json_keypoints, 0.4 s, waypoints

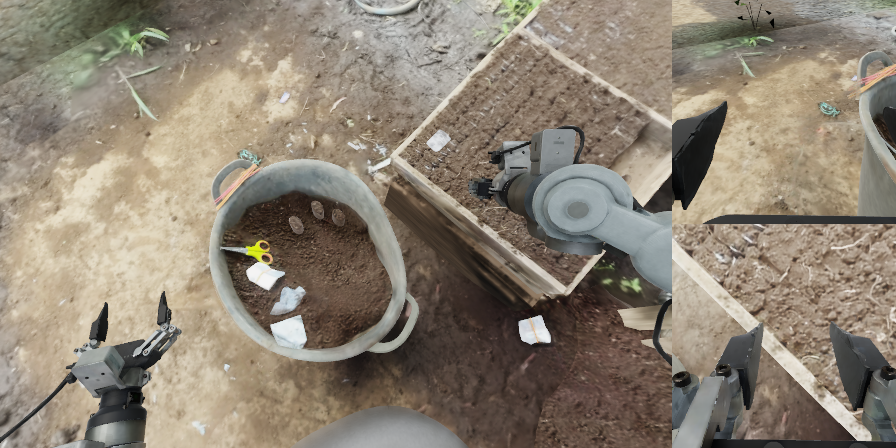R 523 -487 403, 48 -26 -84, -41 -91 5, 42. L 544 214 443, 96 -14 -25, -15 -99 -2, 92. Camera 349 -78 992, 33 -14 -94, -38 -93 0
{"right": {"points": [465.6, -455.6, 503.5, 535.7, -458.4, 401.3, 510.5, -515.3, 404.5]}, "left": {"points": [429.2, 230.9, 473.5, 535.5, 158.4, 441.8, 552.6, 269.2, 444.2]}}

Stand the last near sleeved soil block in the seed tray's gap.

{"right": {"points": [513.4, -331.9, 488.6, 573.8, -310.7, 382.4, 568.0, -372.5, 385.0]}}
